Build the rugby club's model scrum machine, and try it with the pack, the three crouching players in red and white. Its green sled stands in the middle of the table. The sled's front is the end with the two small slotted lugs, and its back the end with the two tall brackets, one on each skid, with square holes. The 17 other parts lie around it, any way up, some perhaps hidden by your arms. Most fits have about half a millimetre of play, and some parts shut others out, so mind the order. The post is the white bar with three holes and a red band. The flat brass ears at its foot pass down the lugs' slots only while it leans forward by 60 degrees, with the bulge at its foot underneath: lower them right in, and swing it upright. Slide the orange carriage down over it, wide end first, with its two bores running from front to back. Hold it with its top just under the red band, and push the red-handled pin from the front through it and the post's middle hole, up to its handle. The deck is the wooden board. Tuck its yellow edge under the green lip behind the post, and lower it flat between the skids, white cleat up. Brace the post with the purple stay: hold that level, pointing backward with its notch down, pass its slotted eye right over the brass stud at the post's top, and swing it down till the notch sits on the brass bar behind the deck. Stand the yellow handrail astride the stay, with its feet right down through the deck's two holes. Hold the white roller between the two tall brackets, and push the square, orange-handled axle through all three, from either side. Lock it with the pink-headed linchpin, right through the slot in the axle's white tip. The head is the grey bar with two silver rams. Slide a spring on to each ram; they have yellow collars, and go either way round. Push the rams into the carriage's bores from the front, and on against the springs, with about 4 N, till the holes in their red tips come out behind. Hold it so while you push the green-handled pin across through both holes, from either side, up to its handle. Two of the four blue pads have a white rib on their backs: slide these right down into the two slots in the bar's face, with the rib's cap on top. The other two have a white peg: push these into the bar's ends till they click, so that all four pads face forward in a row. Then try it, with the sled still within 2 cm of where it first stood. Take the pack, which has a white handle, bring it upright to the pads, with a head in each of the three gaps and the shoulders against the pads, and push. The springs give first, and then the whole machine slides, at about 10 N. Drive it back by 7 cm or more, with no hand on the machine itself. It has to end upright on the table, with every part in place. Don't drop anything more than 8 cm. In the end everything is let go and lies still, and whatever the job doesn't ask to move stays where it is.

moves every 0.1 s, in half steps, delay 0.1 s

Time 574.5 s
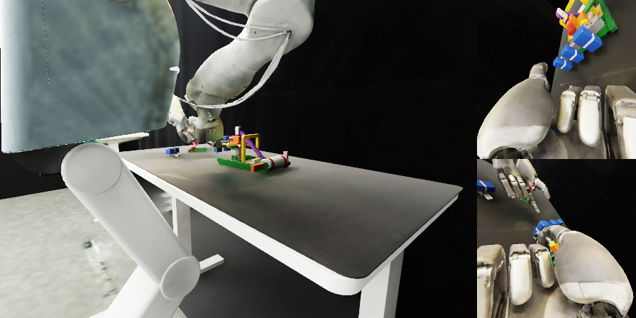C511 R477518476486509599511401511000e518454370 L469526515584514448503595530074e370440515

R509486496502486482500 L473498504520512500500
R509486496502486482500 L472498506520512502500
R511488494502486482500 L474498507522510503500
R511488494502486480500e504480491 L474498507522510501500
R513488495502486482500e504482491 L474498507520510500500
